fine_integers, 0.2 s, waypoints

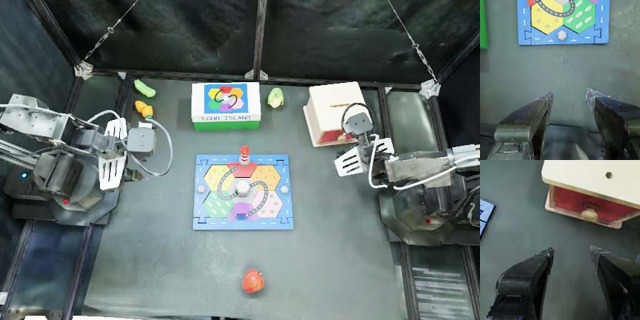R 125 -261 102, 58 18 -80, 42 -90 11, 39. L 0 249 210, 8 -41 -91, -99 -10 -4, 36. Camera -271 19 890, 41 1 -91, 5 -100 1
12519,-26057,10174,-28620,-6966,-9840,3875,30,24878,21029,20996,-19184,4908,3576

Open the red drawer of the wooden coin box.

13667,-26556,9554,-28850,-5502,-10499,4394,46,24885,21017,21007,-19177,4907,3708
